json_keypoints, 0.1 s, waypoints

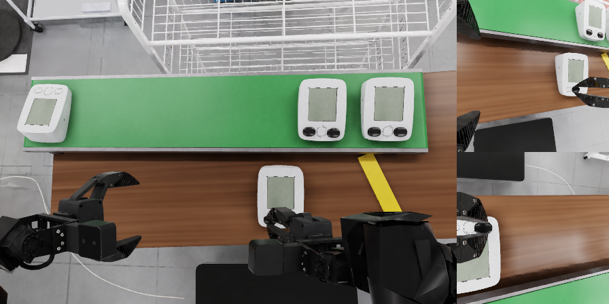R 318 -4 105, 25 45 -86, 97 -8 24, 15. L 347 235 174, 20 -47 -86, -97 3 -24, 97. Camera 309 -12 905, 19 11 -98, -2 -99 -12
{"right": {"points": [287.5, -58.2, 207.3, 301.2, -2.8, 100.3, 334.9, -5.6, 108.8]}, "left": {"points": [323.2, 292.0, 276.7, 289.8, 236.9, 159.6, 403.7, 233.1, 187.8]}}

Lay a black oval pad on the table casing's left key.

{"right": {"points": [289.8, -53.4, 193.8, 303.9, 1.7, 87.0, 335.0, -0.4, 94.8]}, "left": {"points": [322.5, 293.0, 276.1, 288.6, 238.0, 159.0, 402.9, 234.0, 187.1]}}
